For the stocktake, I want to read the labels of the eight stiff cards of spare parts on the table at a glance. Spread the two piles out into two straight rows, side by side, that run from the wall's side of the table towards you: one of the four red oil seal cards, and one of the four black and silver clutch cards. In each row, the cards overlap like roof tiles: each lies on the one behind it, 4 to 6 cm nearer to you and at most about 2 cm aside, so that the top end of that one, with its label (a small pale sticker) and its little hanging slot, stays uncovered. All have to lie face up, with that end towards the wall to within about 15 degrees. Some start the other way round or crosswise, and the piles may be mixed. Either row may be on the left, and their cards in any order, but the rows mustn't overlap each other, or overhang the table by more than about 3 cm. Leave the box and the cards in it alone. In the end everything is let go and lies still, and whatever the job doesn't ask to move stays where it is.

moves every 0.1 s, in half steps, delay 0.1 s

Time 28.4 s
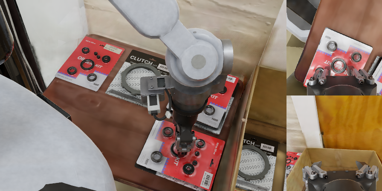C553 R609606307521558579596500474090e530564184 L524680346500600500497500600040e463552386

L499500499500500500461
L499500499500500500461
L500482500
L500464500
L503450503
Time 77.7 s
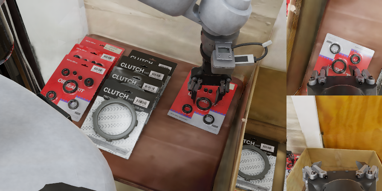C553 R609606307521558579596500474090e530564184 L543683380500600500400500506048e461571396

L501502496500500500460
L501502499500500500461
L501500499500500500461
L501500499500500500461
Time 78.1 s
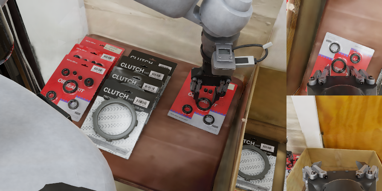C553 R609606307521558579596500474090e530564184 L543683380500600500400500506040e461573397

L501474499
L500448500
L503428500
L503428503
L503456500
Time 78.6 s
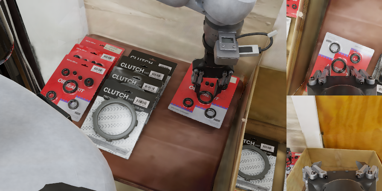C553 R609606307521558579596500474090e530564184 L543674380499600500400499506040e460569396

L503482503
L499498501
hold
L469498500
L438496500501498499490
